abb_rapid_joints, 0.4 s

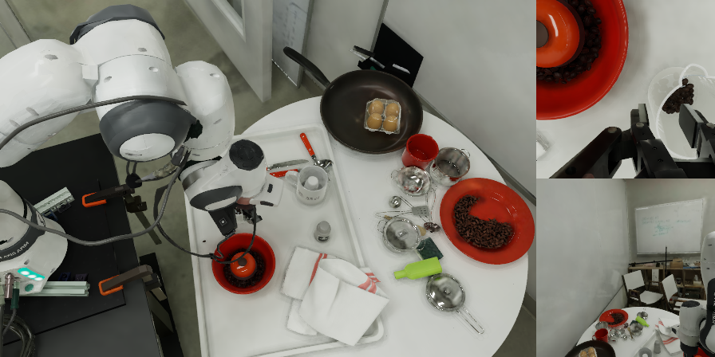R joints -8 56 6 -126 -7 181 -8, 450 21 93, -3 9 -100, -21 97 9, 34. Camera 338 -471 1252, 16 43 -89, 94 -34 0
MoveAbsJ [-7.6,56.0,6.2,-126.2,-7.2,181.1,-8.5], vmax, fine, tool0;
g_MoveTo 34.5;

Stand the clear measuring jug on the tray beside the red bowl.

MoveAbsJ [-6.9,59.7,5.5,-122.9,-7.2,182.1,-8.5], vmax, fine, tool0;
g_MoveTo 34.4;
